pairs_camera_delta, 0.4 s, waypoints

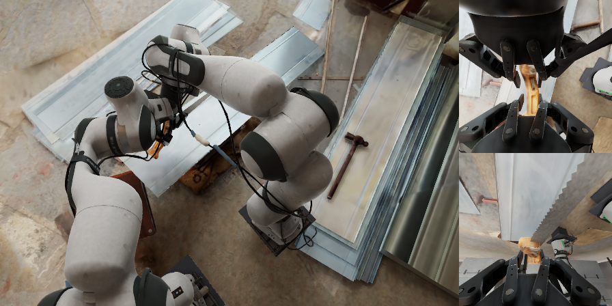R -233 -82 977, -30 83 47, 90 40 -14, 44. L -247 -43 967, 3 31 95, 90 40 -16, 40. Camera 1343, 0 -33 -94

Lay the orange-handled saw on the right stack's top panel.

R: position x=+1 y=+1 z=+0 rotation rx=-0.1 ry=+0.0 rz=-0.1 grip=-43 | L: position x=-1 y=+0 z=+0 rotation rx=+0.0 ry=+0.0 rz=+0.1 grip=-34
